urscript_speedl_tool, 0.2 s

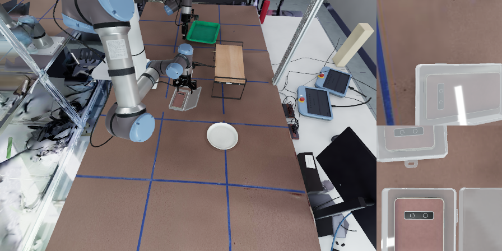R -15 904 874, 0 100 0, 97 0 -23, 88. L -26 885 1461, -9 91 -41, -19 -42 -89, 49. Camera 991, 1 83 56, 100 -1 0

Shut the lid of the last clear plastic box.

speedl(in_tool([0.000, 0.129, 0.044, 0.00, 0.00, 0.00]), a=5) # right
rq_move(0) # right
speedl(in_tool([0.000, 0.000, 0.000, 0.00, 0.00, 0.00]), a=5) # left
rq_move(114) # left
